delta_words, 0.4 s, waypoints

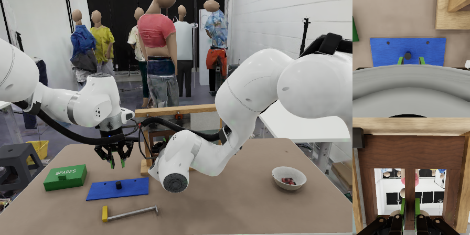R -57 452 865, -10 13 99, -99 0 -10, 16. L -239 469 735, -1 99 12, 100 0 9, 34. Camera 581, -2 37 93, 100 4 0

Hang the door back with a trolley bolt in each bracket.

R right 0 tipaway 0 close 16 L left 9 down 45 near 4 tipnear 6 close 1
